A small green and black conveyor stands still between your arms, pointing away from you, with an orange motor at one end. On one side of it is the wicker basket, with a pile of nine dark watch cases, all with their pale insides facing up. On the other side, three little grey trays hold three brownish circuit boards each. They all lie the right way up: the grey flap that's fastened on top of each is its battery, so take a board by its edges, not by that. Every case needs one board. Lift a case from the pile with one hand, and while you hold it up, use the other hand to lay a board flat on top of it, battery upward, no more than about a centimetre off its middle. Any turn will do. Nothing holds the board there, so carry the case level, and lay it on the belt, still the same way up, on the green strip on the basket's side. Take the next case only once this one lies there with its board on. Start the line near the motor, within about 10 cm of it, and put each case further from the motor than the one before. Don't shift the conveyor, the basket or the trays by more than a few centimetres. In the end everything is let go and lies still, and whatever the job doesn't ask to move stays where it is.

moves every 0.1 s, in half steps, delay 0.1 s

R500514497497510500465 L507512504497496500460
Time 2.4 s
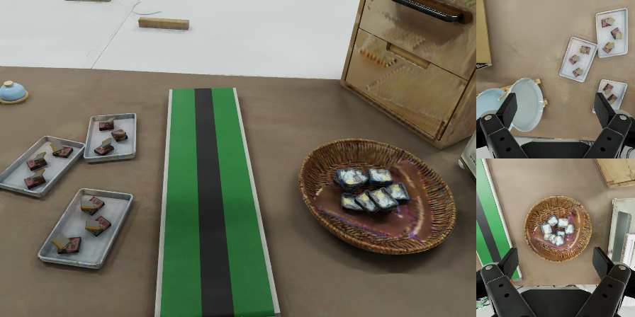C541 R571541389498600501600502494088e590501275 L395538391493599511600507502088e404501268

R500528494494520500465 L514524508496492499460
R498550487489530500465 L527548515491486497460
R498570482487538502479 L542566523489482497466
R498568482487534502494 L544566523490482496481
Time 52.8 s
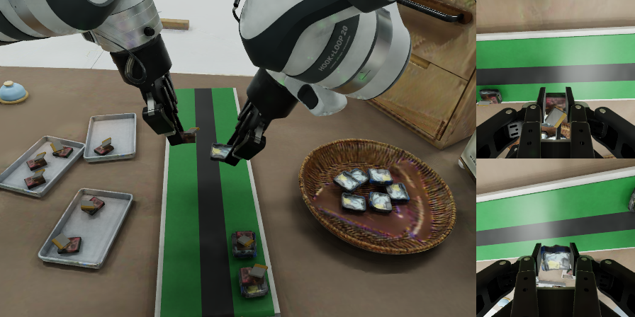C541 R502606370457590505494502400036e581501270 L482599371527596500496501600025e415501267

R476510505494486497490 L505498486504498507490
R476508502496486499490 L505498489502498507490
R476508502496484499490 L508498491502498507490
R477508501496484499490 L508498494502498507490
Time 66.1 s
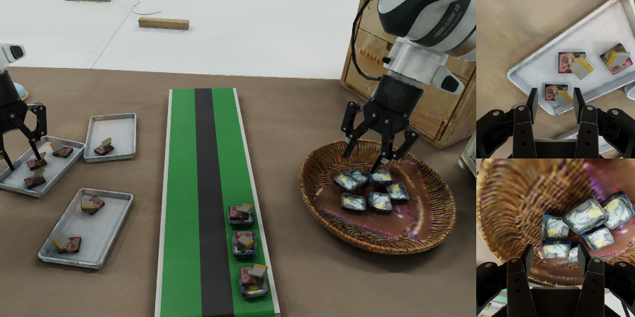C541 R564619378469590470568499427056e595508290 L407624379516597482578499563044e405506284

R485546486 L507542493
R486540492 L506536497
R491528497506502500500 L504524501
R494518500507502498500 L504516504
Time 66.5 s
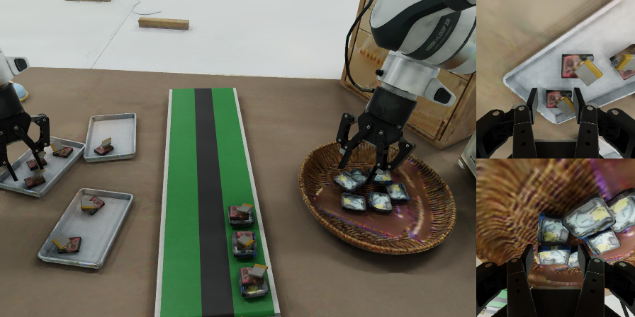C541 R563624376469590468569498427056e595509291 L407629378515597482578500563044e405507284

R494512503507504498500 L504510507
R494510503507502498500 L504508507
R496508502507502498500 L504508507
R496508502506502500500 L506508506
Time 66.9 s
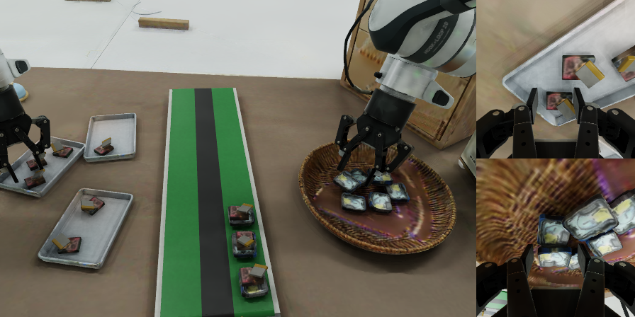C541 R563625376469590469569498427056e595509291 L407629378515597482578500563044e405507284

R496506499 L504508504
R497502497 L504506504
R497498497503502500460 L504502504499500499460
R497496497503502500460 L504500504500500500460
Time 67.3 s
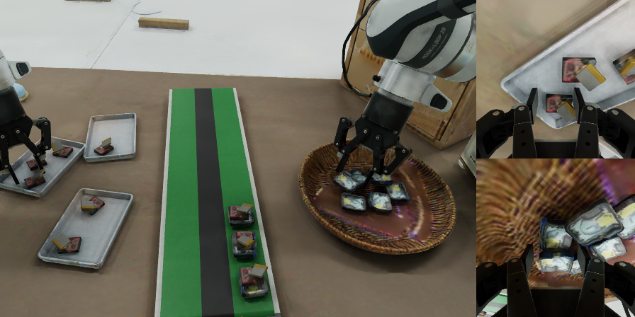C541 R562627377470591471568499427056e595509291 L407630378515597481577500563043e405507285

R498494496501502501460 L503498506500500500460
R500494497500502500460 L502498504500500500469
R499496499499502501460 L499498504500500500469
R497498500499502501460 L497498503500500500469
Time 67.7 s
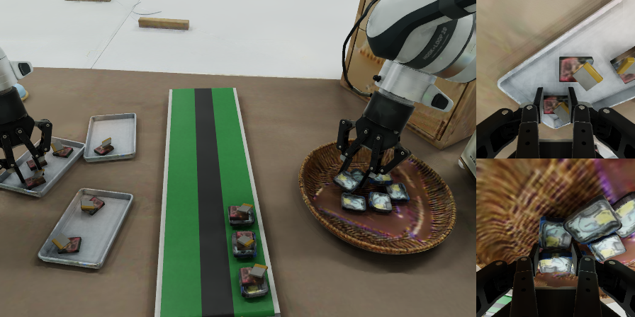C541 R562626376470591472568500427042e595508290 L408630378515597482578500563031e405507285

hold
hold
hold
hold
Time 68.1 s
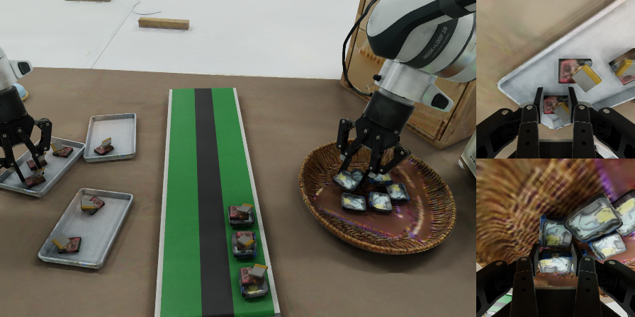C541 R562626376470591472568500426042e595508289 L407630379515597482577500563031e405507285

R501486501 L501484499
R501472501 L501470499
R496442502499504501490 L501434496499494499490
R490414499499510501490 L501400493499486499490
R476410496499514501490 L510382487499478499490
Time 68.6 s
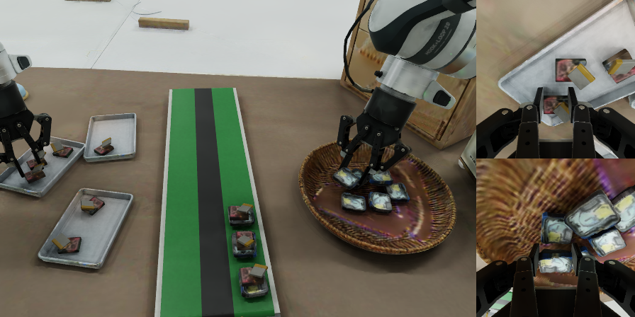C541 R562623377469591473566500425042e594507288 L407627380516597482577499564031e405507284

R463416492497516500490 L518376481497474500490
R456430488497516500490 L525384477497472500490
R446450487496516499490 L545406473497472500490
R439466486496516499490 L563424471497470500490
